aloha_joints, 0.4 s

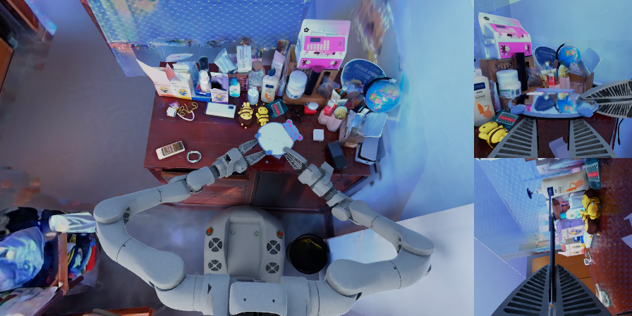R joints -8 -78 -114 -102 158 -16 50, 540 -143 158, 70 71 5, -12 19 -98, 6. L joints 2 65 109 -115 -62 -17 5, 555 -43 165, 57 -80 -21, -82 -58 -3, 45. Camera 77 51 1323, 34 1 -94, 4 -100 0
[0.032, 1.130, 1.900, -2.014, -1.079, -0.297, 0.090, 0.38, -0.148, -1.361, -1.987, -1.785, 2.754, -0.276, 0.869, 0.05]

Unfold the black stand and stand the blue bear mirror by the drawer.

[0.035, 1.127, 1.902, -2.012, -1.070, -0.302, 0.090, 0.45, -0.148, -1.361, -1.987, -1.784, 2.753, -0.276, 0.868, 0.00]
